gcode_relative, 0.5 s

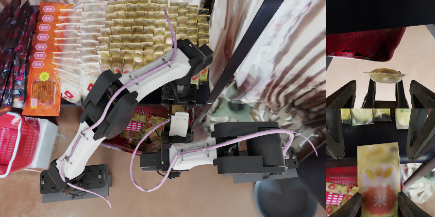R 156 -44 14, 80 -16 -58, -17 -98 4, 34. L 198 -47 51, -33 5 -94, -19 -98 2, 57. Camera -25 25 840, 27 -3 -96, -10 -100 0

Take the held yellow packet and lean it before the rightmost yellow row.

T1 G91 G1 X0.0 Y0.0 Z0.0 A0.0 B0.0 C0.0 S31.6
T2 G91 G1 X-3.8 Y1.0 Z-16.8 A-0.3 B-0.3 C0.0 S58.2
